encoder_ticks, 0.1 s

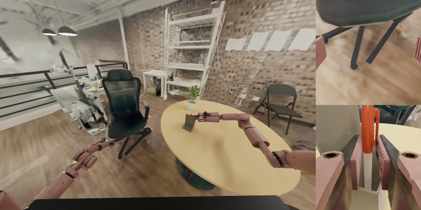R joints -67 57 106 -57 99 81 -91, 650 -307 123, 42 83 -35, 91 -40 15, 14. L joints -82 -98 95 -100 20 43 -26, 589 444 -107, 76 1 -65, 0 -100 -2, 81. Torso joints 0. Base. Camera 54 1 611, 86 -1 -52, -1 -100 0
1288,2695,3259,1396,3174,2966,1009,14,1117,934,3130,911,2275,2542,1757,81,0,0,0,2048

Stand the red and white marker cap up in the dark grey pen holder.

1290,2696,3258,1401,3174,2966,1005,0,1117,934,3130,911,2275,2542,1757,81,0,0,0,2048
